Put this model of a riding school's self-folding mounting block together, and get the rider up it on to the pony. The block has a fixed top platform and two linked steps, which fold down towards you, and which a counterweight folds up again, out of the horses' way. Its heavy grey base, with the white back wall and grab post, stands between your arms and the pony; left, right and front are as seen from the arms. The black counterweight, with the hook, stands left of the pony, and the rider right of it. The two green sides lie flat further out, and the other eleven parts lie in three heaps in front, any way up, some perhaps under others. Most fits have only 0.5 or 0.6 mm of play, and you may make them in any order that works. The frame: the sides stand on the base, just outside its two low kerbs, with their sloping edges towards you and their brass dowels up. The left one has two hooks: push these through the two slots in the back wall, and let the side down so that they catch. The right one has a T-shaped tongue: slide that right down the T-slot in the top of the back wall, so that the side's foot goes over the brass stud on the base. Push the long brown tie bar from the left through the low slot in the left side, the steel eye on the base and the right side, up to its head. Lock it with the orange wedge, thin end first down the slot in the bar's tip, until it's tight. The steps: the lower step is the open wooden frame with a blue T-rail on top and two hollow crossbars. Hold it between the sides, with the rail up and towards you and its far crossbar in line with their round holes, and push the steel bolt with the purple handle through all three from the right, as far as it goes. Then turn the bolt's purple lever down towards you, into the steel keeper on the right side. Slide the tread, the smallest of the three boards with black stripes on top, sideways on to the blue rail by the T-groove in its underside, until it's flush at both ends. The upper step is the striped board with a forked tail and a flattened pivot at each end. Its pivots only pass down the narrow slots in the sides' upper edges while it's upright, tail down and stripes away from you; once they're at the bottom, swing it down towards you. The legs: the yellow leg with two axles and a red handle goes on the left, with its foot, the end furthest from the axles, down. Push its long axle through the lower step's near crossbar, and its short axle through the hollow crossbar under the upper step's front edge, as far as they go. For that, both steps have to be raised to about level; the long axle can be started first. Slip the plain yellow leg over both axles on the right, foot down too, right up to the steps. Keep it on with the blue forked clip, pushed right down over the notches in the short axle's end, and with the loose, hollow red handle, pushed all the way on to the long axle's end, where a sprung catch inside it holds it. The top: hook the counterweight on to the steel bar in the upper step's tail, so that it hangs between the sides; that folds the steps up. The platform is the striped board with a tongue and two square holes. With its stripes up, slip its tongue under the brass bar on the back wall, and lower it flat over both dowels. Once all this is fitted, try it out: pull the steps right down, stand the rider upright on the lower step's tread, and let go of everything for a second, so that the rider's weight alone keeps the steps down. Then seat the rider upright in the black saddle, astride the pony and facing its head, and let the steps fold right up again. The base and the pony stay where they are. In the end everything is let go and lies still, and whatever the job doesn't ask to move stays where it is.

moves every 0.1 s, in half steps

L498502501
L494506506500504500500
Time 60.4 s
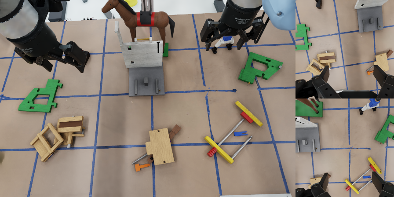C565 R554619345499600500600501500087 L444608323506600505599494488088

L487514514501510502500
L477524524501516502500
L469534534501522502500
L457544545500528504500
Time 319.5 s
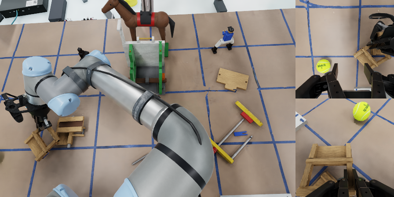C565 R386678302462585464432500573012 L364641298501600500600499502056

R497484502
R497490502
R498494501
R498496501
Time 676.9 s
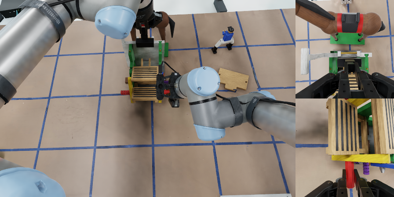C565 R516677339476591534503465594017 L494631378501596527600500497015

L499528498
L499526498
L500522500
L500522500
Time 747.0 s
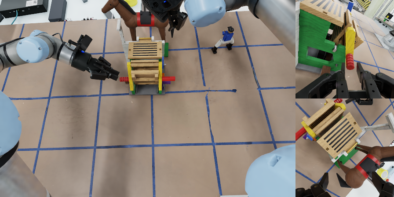C565 R508627385479594526429466562087 L466664352586544475497456410026

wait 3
L505502497500500500508
L510506497500500500508
L515508494500500500508
L519508494500498500508
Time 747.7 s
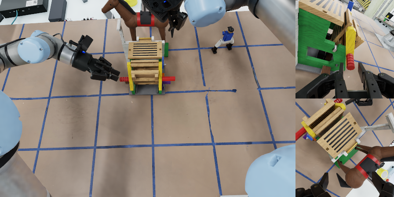C565 R508627385479594526429466562087 L466665351586545475497456410033

L519508494
L518508495
L518506495
L516506496
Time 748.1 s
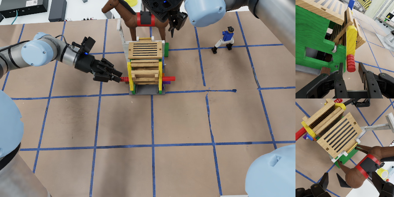C565 R508627385479594526429466562087 L469666351586545476498456410034

L513504495
L511504496
L511502496
L510502497
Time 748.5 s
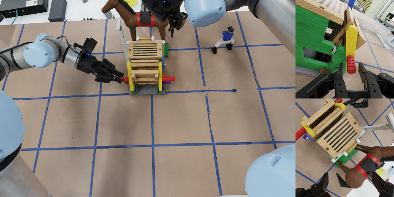C565 R508627385479594526429466562087 L470667350586545476498456410034

L510502497
L510502497
L508502498
L508502498
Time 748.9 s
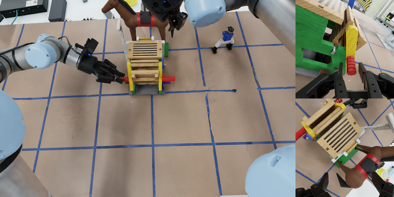C565 R508627385479594526429466562087 L471668350586545476498456410034

L508502498
L508502498
L510502497
L510502497
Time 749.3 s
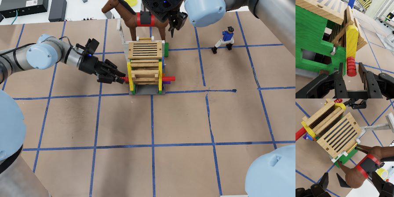C565 R508627385479594526429466562087 L472668350586545476498456410034

L509504495
L507504496
L507504496
L505502497
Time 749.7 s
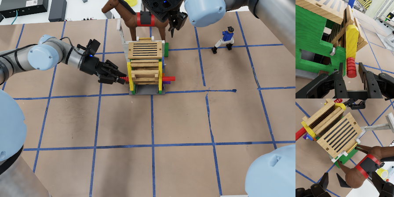C565 R508627385479594526429466562087 L473668350586545476498456410034

L503500498
hold
hold
hold
L502500499500500500466
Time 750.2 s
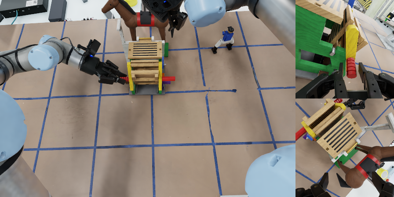C565 R508627385479594526429466562087 L473668349586545476498456410034

L502500499500500500466
L502500499500500500466
hold
L500500500500500500479
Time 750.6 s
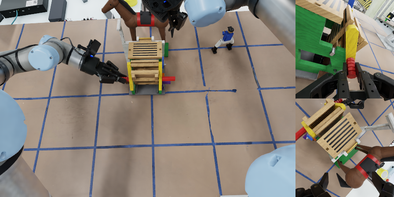C565 R508627385479594526429466562087 L473668349586545476498456410020

L500500500500500500480
L500500500500500500480
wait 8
L501502493
L501504486
L500508479
L500510475
L499514473
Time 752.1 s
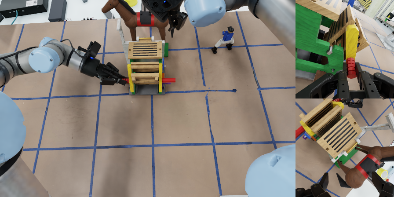C565 R508627385479594526429466562087 L473669347586544476498456410020

L499516473
L499518473
L499518473
L498520476
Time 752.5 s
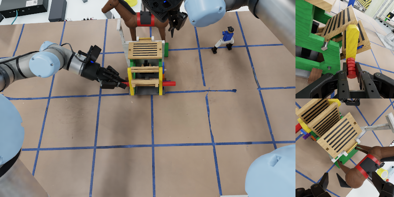C565 R508627385479594526429466562087 L473671344586544476498456410020

L498522476
L497524479
L497524479
L498520485
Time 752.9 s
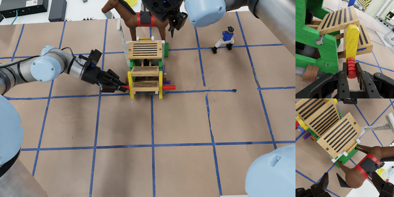C565 R508627385479594526429466562087 L473674342586544476498456410020

L498520488
L498520488
L499518489
L499520489
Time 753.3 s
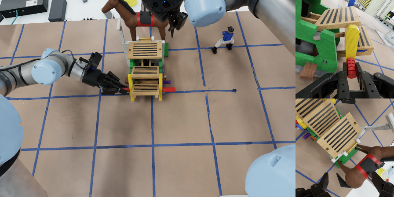C565 R508627385479594526429466562087 L473676340586545476498456410020

L498520492
L498520492
L499518494
L497516495
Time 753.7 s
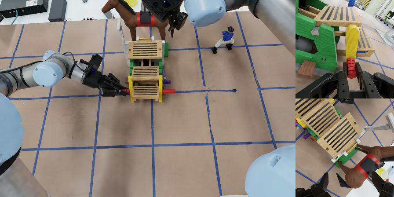C565 R508627385479594526429466562087 L473678339586545476498456410020

L498516497
L498514497
L498514497
L498514497
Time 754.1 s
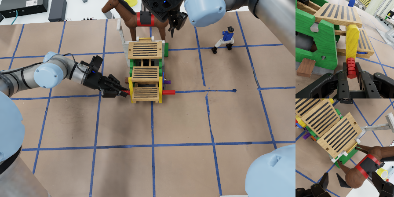C565 R508627385479594526429466562087 L473679339586545476498456410020

L498512497
L499512498
L499510498
L499510498
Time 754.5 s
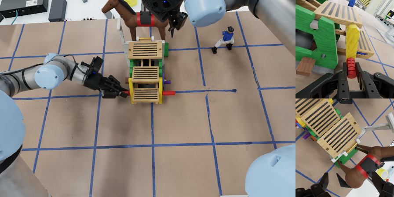C565 R508627385479594526429466562087 L473680339586545476498456410020

L497510499
L497510499
L497510499
L497510499
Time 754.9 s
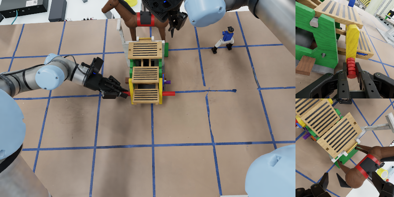C565 R508627385479594526429466562087 L473681338586545476498456410020

L497508499
L497510499
L497510499
L498508501
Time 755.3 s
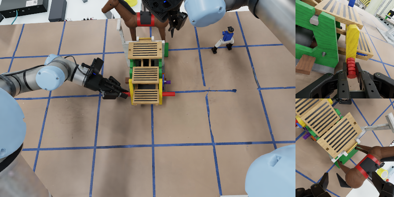C565 R508627385479594526429466562087 L473682338586545476498456410020

L498506501
L498504501
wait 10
R504502502502498499500
R515510510503494498500
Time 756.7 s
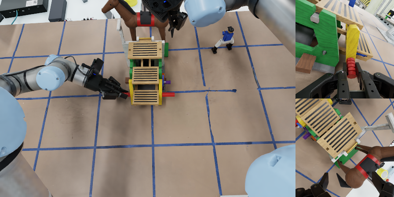C565 R508627385479594526429466562087 L473683338586545476498456410020

R532522523508488498500
R555536536514482497500
R580550549519476496500
R604564558525468495500
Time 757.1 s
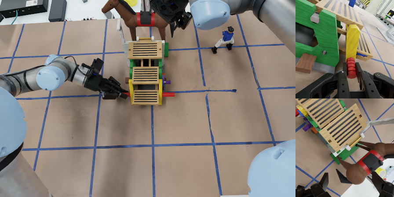C565 R514630389478593530425464555087 L473683338586545476498456410020

R628574563532462491500
R647582564536458487500
R664588559540454482500
R678590551543452478500
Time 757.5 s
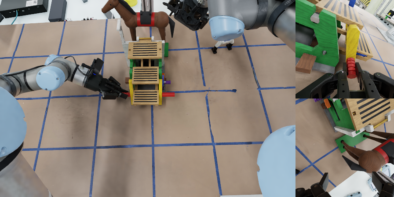C565 R531639396476589539415461536087 L473683338586545476498456410020

R688592541545450474500
R693588529548450471500
R694584514548450466500
R691578500548452464500
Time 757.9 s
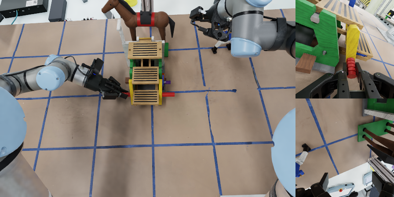C565 R553650401476583551406467510087 L473683339586545476498456410020

R681570487546454460500
R671562477544458459500
R654554468539462460500
R636544464534468462500
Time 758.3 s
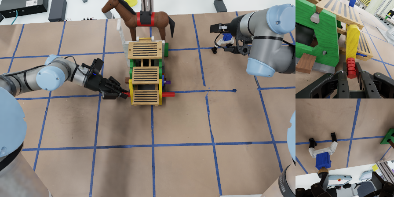C565 R574657399479576562402483488087 L473683339586545476498456410020

R613536464529472465500
R590528468523478471500
R564520475518484479500
R541514484510490485500
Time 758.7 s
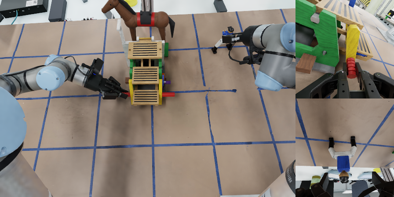C565 R586661395482572567403497477087 L473682339586545476498456410020

R524508489507494492500
R513506495
R505504497
R503504498
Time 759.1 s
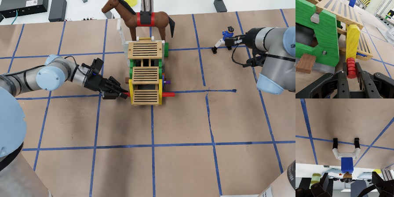C565 R588661394483571569403500475087 L473682339586545476498456410020

hold
hold
hold
R499510507500500500462
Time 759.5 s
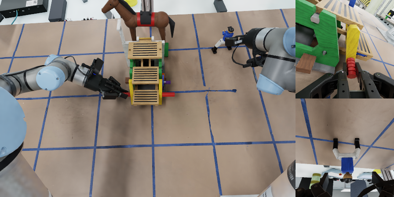C565 R588661394483571569403500475087 L473682339586545476498456410020

R499516514500500500462
R498522522500500500462
R499522526
R497520523500500500478
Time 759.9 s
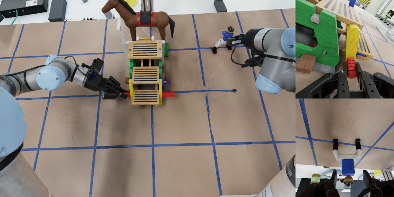C565 R588664396483571569403500475052 L473682339586545476498456410020

R497518523500500500493
R496518521
R495516519
R496516518
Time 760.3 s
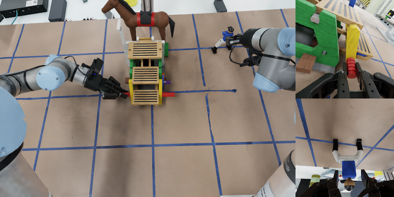C565 R588666398483571569403500475048 L473682339586545476498456410020

R495514516
R495512516
R496512514
R496510514
